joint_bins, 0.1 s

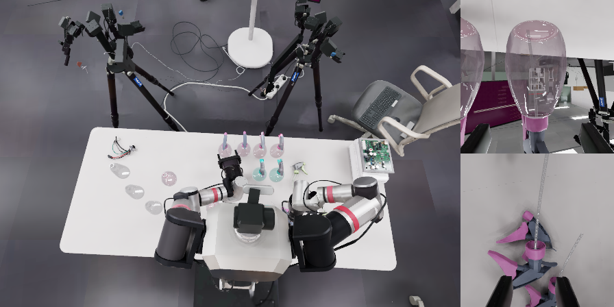R joints -64 -74 99 -126 125 -61 -87, 116 -269 117, -24 -11 -96, -95 22 21, 39. L joints -45 13 -68 -70 138 -79 -18, 422 88 125, 87 28 -41, -30 95 0, 85. Camera -6 52 1386, 32 2 -95, 5 -100 0

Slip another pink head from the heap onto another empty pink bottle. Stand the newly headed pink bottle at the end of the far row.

128 128 128 128 128 128 128 110 128 128 128 129 128 128 128 248
